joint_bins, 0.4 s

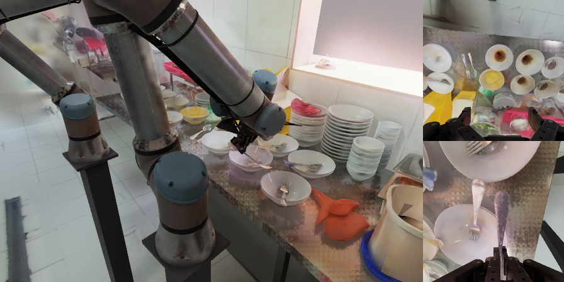R joints 74 -98 144 -140 -69 -98, 378 -169 121, 16 34 -93, -98 13 -13, 6. L joints 73 -126 112 -103 -82 -16, 379 365 470, 48 0 -88, -3 100 -1, 88. Camera -281 -689 598, 61 63 -47, 72 -70 0

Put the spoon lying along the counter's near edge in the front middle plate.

147 145 118 121 100 197 0 128 128 128 128 128 128 255
